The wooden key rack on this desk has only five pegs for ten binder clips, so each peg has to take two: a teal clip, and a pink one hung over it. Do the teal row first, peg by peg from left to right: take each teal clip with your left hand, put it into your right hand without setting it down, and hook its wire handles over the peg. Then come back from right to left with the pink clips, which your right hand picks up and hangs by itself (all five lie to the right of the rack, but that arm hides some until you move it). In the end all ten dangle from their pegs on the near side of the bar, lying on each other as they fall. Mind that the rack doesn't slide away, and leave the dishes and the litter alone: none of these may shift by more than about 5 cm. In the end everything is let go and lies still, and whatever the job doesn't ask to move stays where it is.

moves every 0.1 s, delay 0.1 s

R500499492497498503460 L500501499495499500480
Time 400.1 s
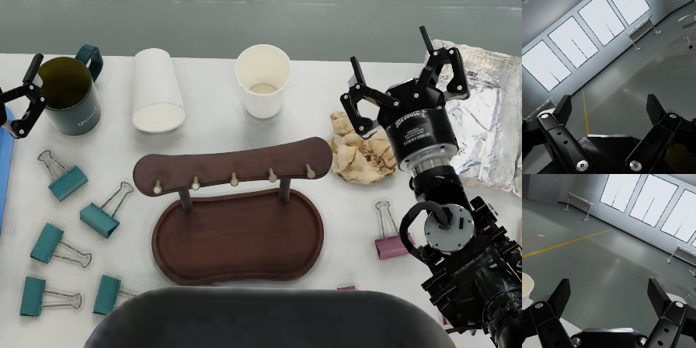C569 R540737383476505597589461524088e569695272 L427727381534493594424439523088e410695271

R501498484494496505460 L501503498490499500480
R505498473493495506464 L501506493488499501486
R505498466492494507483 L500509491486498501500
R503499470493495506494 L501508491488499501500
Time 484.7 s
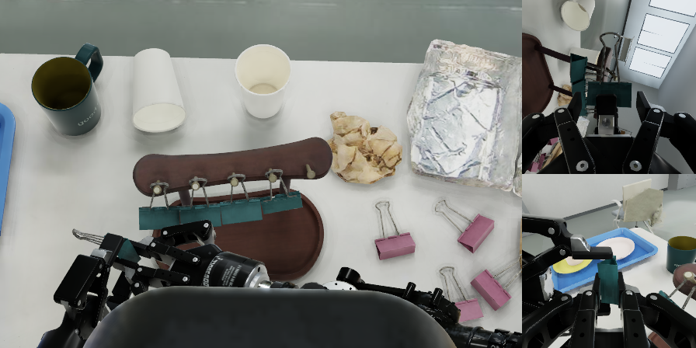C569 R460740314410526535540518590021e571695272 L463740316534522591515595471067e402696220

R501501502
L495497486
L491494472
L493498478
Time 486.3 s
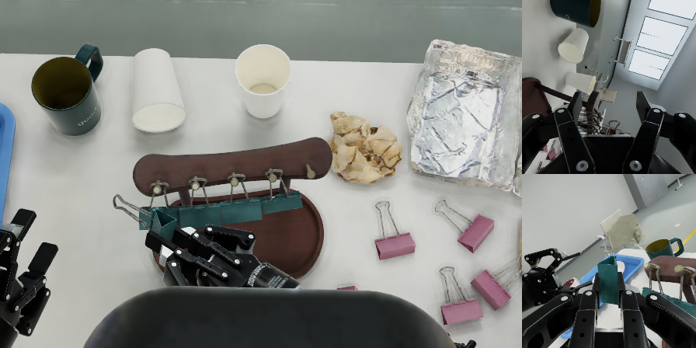C569 R475731318419506558551555566020e578700258 L439738323534522591515595472067e396689218

R533493507491510511490 L501502498
R534494508491510511490 L501501498
R535496508491510511490 L498500500
R535498509492510511490
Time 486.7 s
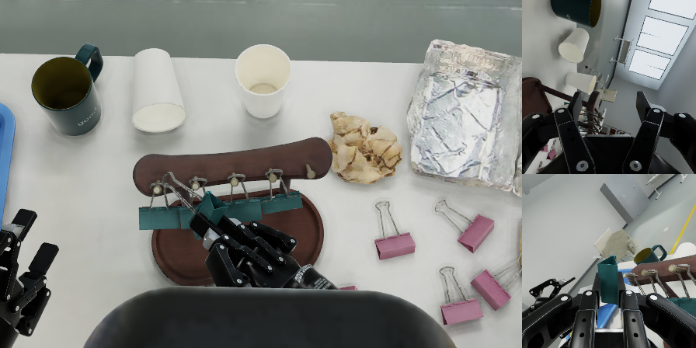C569 R488727322428500569549571551020e583700251 L439738322534522591515595471067e398691216

R534500509492510511490 Le510505493
R533501509491510511490 Le510505493
R531503509491509512490
R530505508491509512490
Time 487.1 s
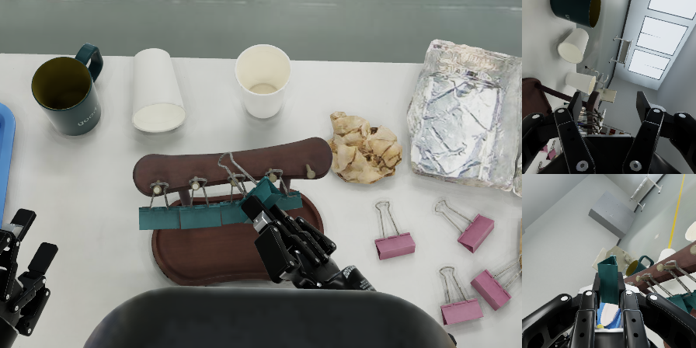C569 R502727326439496579540585535020e586700245 L439739322534522591516594471067e400691215

R517506504495506506490
R514507503495505505490
R516506505494507508490
R514506503495506507490 Le508503495
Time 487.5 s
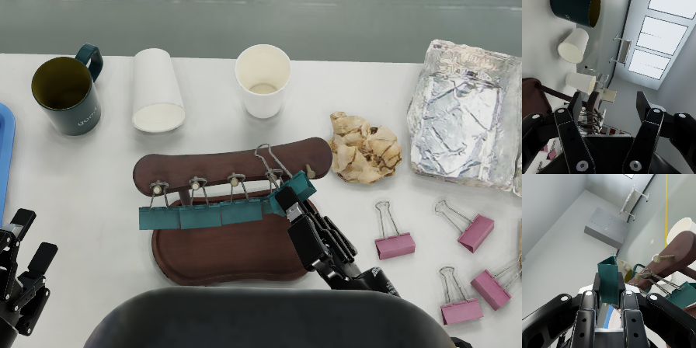C569 R511729329448497585533591524020e586701241 L439738322534522591515595471067e400692214

R510506502495505507490 Le508504495
R509506503495505507490
R507506502495505506490
R505505501496504505490
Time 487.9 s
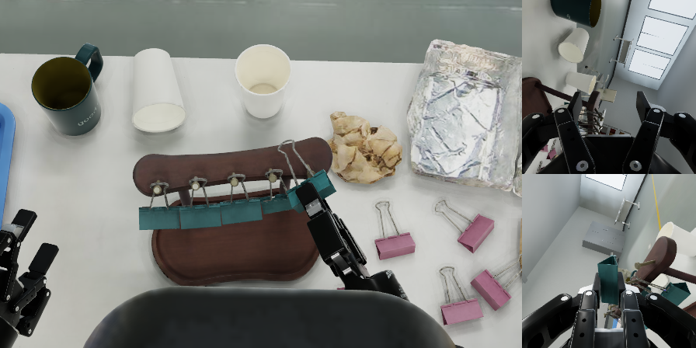C569 R515731330455498589526595515020e584702238 L439739322534522591515594471067e402692213

R502503500498502503490
R502503500498502503490
R503505501497504505490
R502506500496505506490
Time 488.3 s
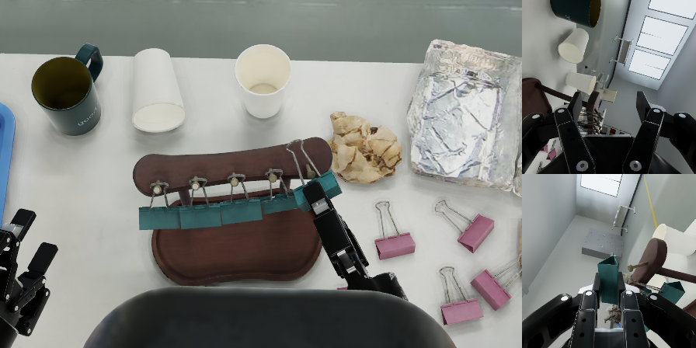C569 R517733331460499591521597511020e582703236 L439738322534522591515595471067e402693213

R501506500495504506490 Le506502497
R501504500497503504490 Le506503496
hold
hold
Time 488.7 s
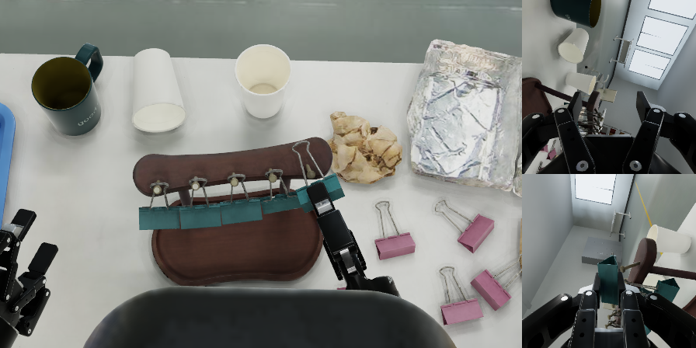C569 R517734331464500593516599506020e580704235 L439739322534522591515594471067e403693213

hold
hold
R501503501499499500490
R501506502
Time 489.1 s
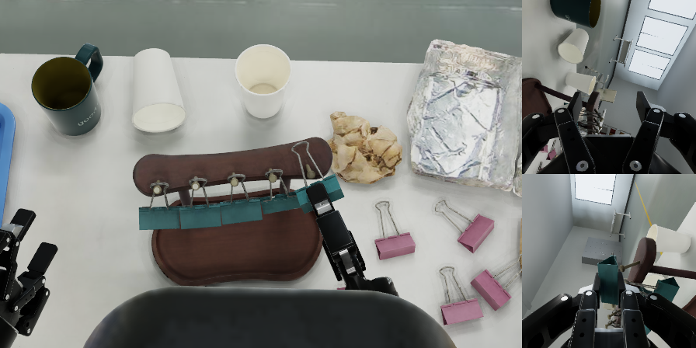C569 R517735331463501593515599505020e580704235 L439738322534522591515595471067e403693213

R501507502
R500507502
R500507501
R501506501
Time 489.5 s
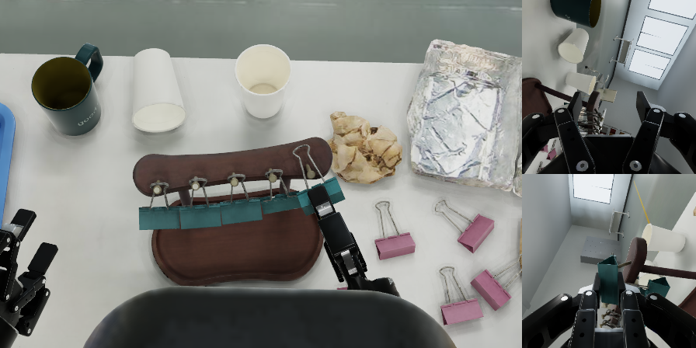C569 R518738331463501593516599505020e579704235 L439738322534522591515595471067e403693212

R502505497
R503503494
R503503492
R502502495
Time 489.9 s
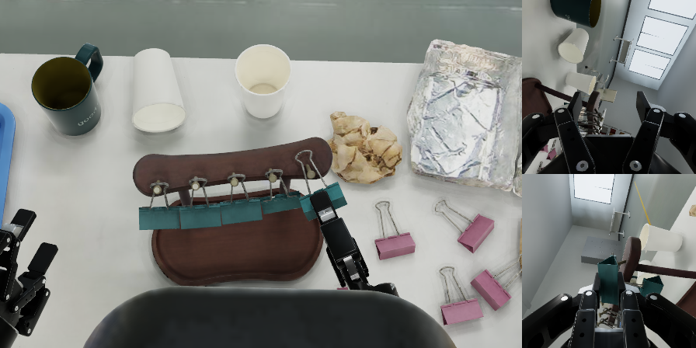C569 R519740330463501593515599505020e579704235 L439738322534522591515595471067e403693212

R502501496
R502501495
R503502494
R503502493
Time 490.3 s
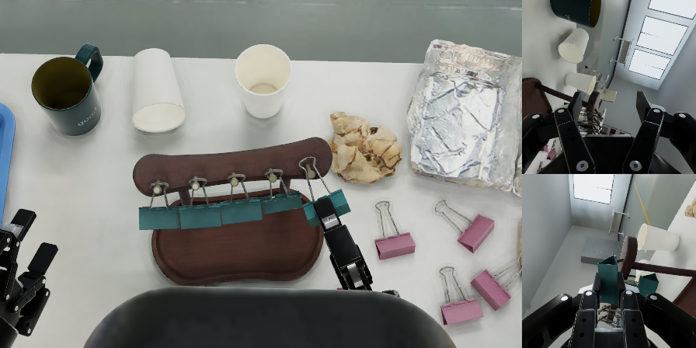C569 R520740328463501593515599505020e579704233 L439738322534522591515595471067e403693212

R502501495e499500491
R500501497e498500493
R499501498
hold
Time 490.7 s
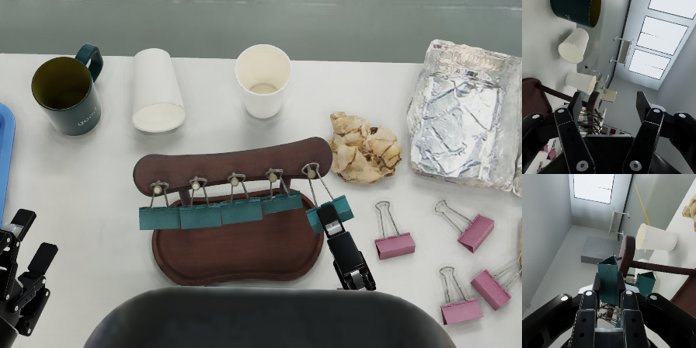C569 R520741327463501593515599505020e579704231 L439738322534522591515595471067e403693212

hold
hold
R499500500500499500540
R500500500500499500540
R500499500500499500540
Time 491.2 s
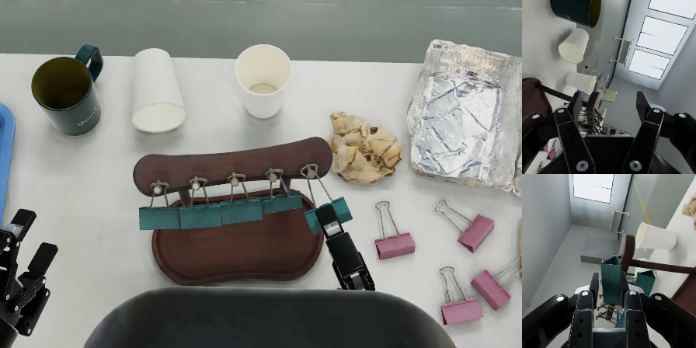C569 R520741326462501593515599505047e579704231 L439738322534522591515595471067e403693212

R500499501500500500521
R500500501500500500507
hold
hold
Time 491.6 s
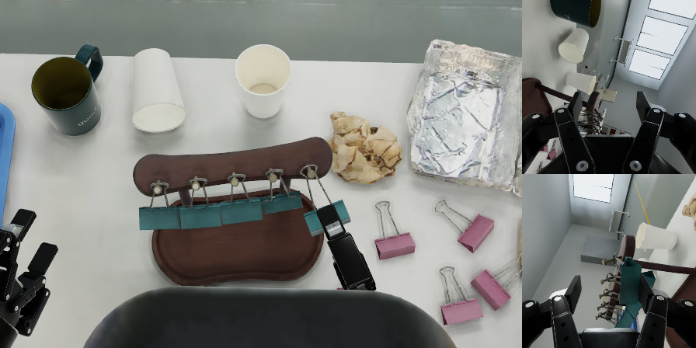C569 R520741327462501593515599505067e579704231 L439738322534522591515595471067e403693212

hold
hold
R500507500496500498500
R500515500493500497500
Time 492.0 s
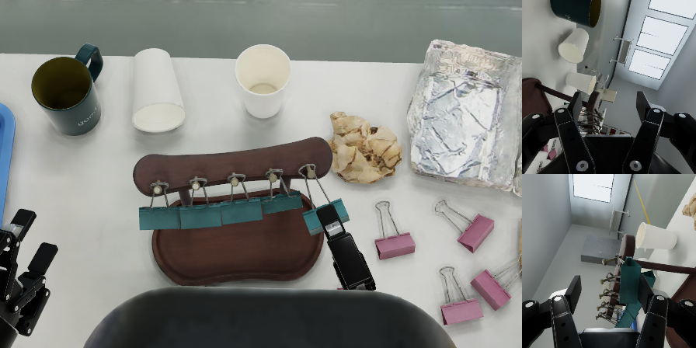C569 R520742327462504593516599502067e580704231 L439738322534522591515595471067e403693212

R500517499491500496500
R500519499490500495500
R507514495491500494500
R514511491492501492500
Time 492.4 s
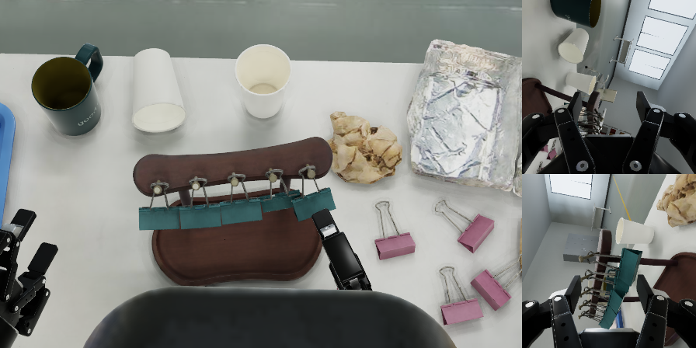C569 R520749326463519591522597488067e582703231 L439739322534522591515595471067e403693212

R524515490491502491500
R529520492490502491500
R528518494492502492500
R529517496492502492500
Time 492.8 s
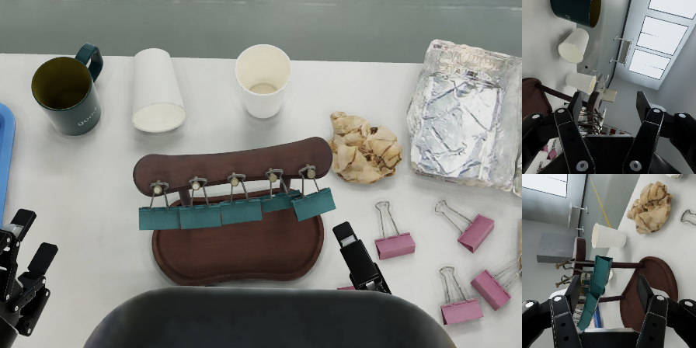C569 R530755323469535588533591476067e588699230 L439739322534522591515595471067e403693212

R532519497491502491500
R533518498492502491500
R533516499492502491500
R534516498491502491500
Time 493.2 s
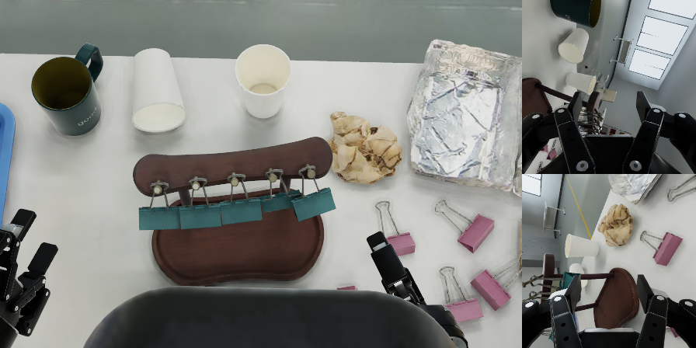C569 R542763321476550583542583462067e594696231 L439739322534522591515595471067e403693212

R531513499492501492500
R532512498491501491500
R534513498490502490500
R527509499493501492500e507494502
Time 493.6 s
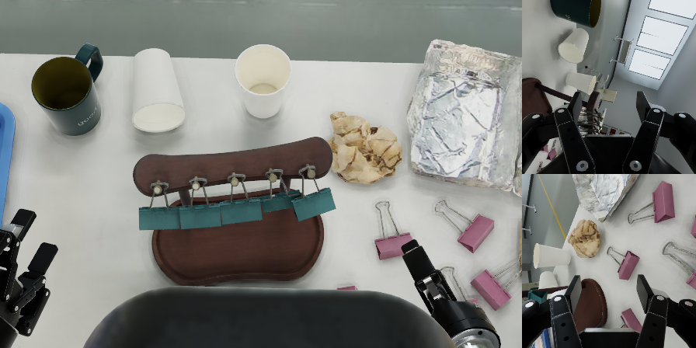C569 R555770319485564575550570450067e598693233 L439739322534522591515595471067e403693212

R527508498492501491500
R532512493488502489500
R532511495487503488500
R528509497488502488500
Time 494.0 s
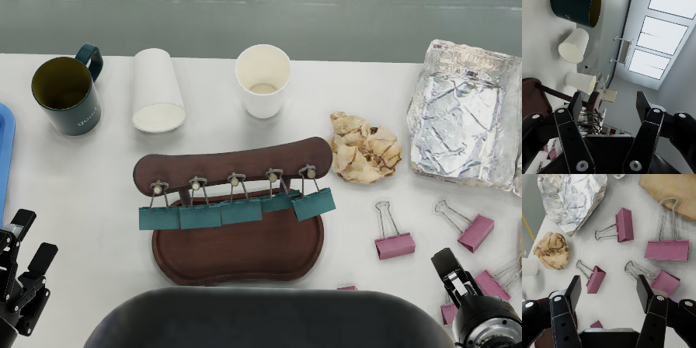C569 R567775316498577563557553437067e601690235 L439739322534522591515595471067e403693212

R514503499494501493500
R513503499494501493500
R515508496490501491500
R512504500493501493500
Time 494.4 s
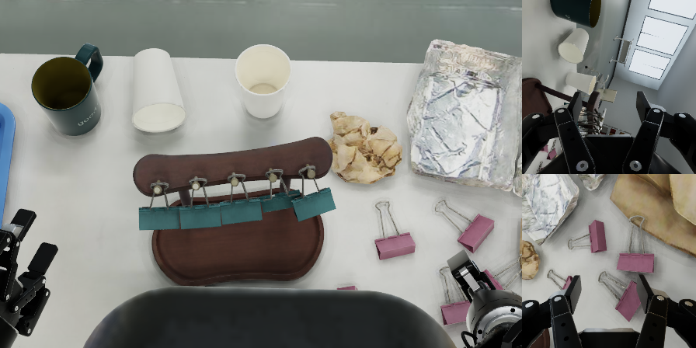C569 R574777315509585552562537430067e602689242 L439739322534522591515595471067e403693212

R507504500494501494500e500496522
R507507497492501493500e504483544
R510502504494501492500
R511495513499501493500
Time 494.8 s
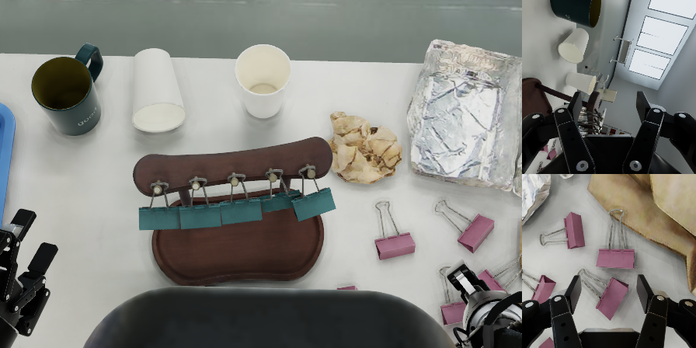C569 R576781311517590541563522426067e602686253 L439739322534522591515595471067e403693212

R505498510498501495500
R503504503495501495500
R502502507496500494500
R501502506496500494500
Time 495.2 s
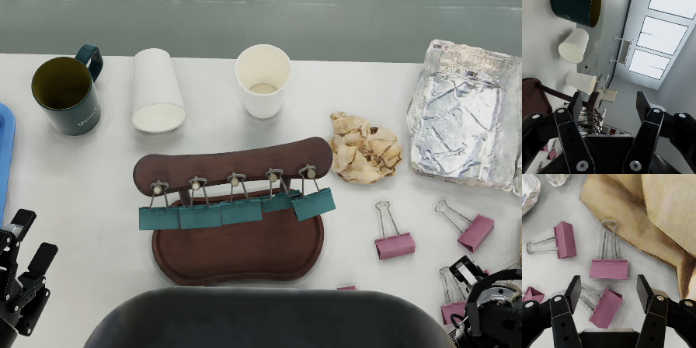C569 R578783312524591534563512424067e600681266 L439739322534522591515595471067e403693212

R499501507497500496500
R498499507
R499499503
hold
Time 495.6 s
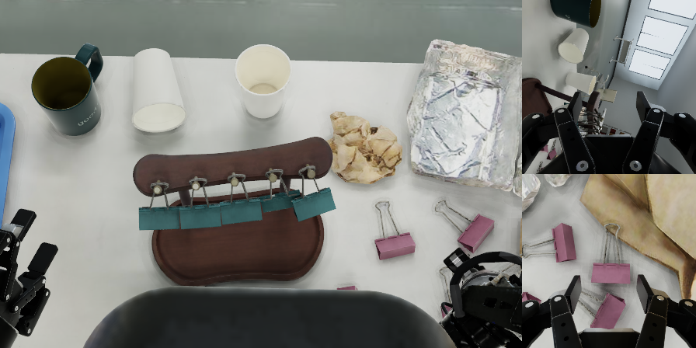C569 R578783314527591532564508423067e596679272 L439739322534522591515595471067e403693212

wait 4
R500504499
R500507499
R499509498500501501500
R499506498
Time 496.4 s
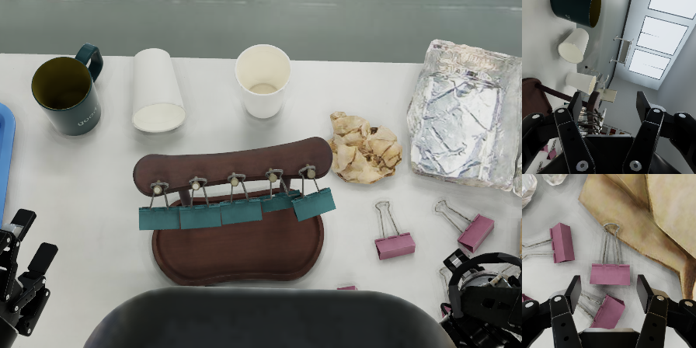C569 R578785314527591532563508423067e596680272 L439739322534522591515595471067e403693212

R499505498
R499506499e499509492
R499507499e499510491
R501509495
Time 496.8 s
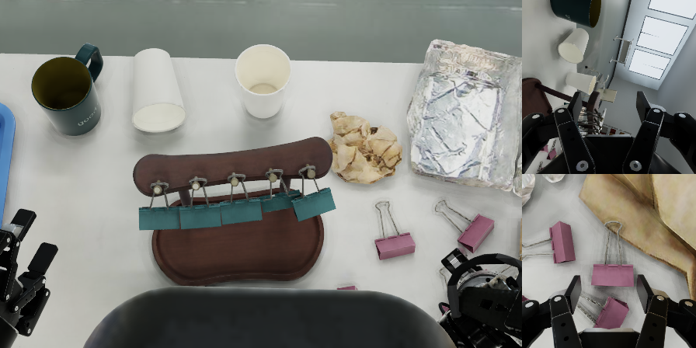C569 R578787314527591532563509423067e595682270 L439739322534522591515595471067e403693212

R500505497
hold
hold
hold
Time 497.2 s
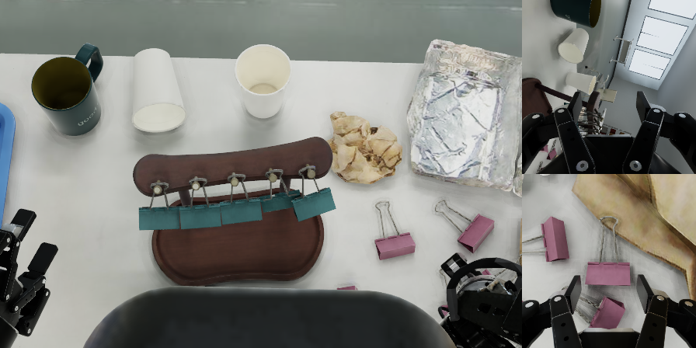C569 R578788313527591532563508423067e595684269 L439739322534522591515595471067e403693212

R500500500500500500460
R500500500500500500460
R500500500500500500460
R500500500500500500460
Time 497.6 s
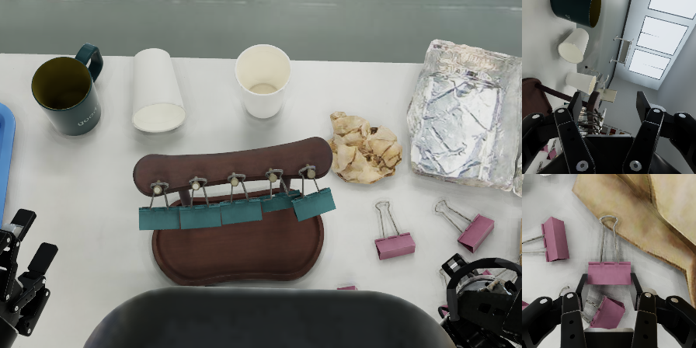C569 R578788313527591532563508423050e595684269 L439739322534522591515595471067e403693212

R500500500500500500460
R500500500500500500460
R500490500
R500479500
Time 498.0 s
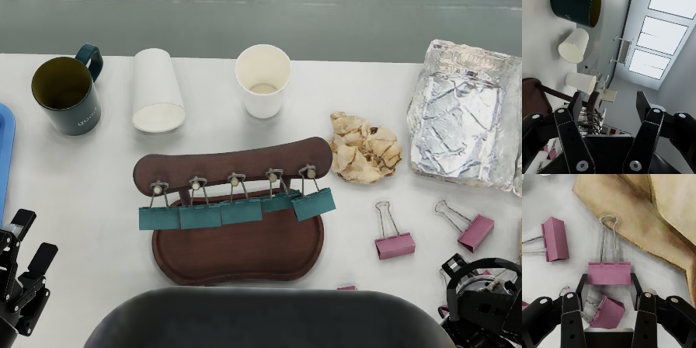C569 R578787312527591531563508423050e596682270 L439739322534522591515595471067e403693212

R502480504503495500490
R503486507506491501490
R502489504507488501490
R500487503508485501490
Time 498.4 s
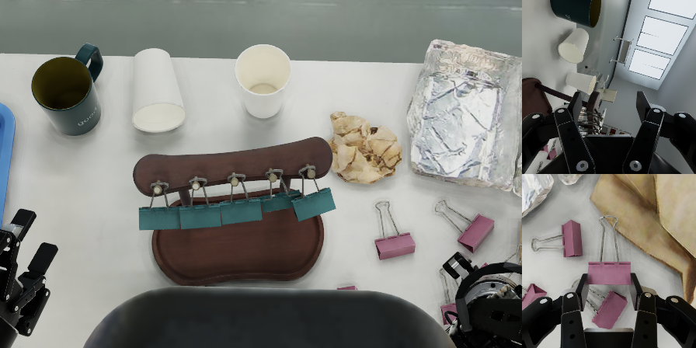C569 R577780314521589541572514432050e600677270 L439739322534522591515595471067e403693212

R497485505509485501490
R497484507509485501490
R493482509509485501490
R491481510509486500490
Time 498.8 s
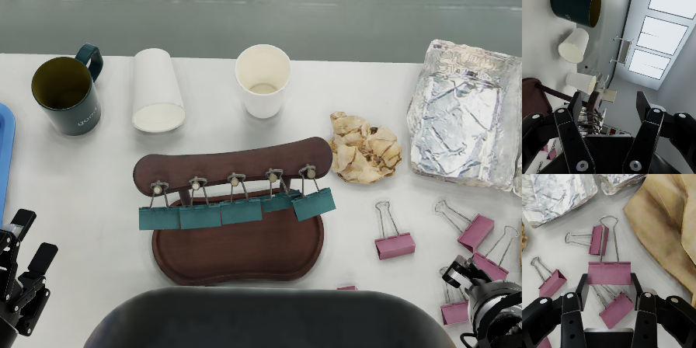C569 R573774317508583556586523454050e604673268 L439739322534522591515595471067e403693212

R485478512510485500490
R482477513511485499490
R478475514511486498490
R473474514511486498490
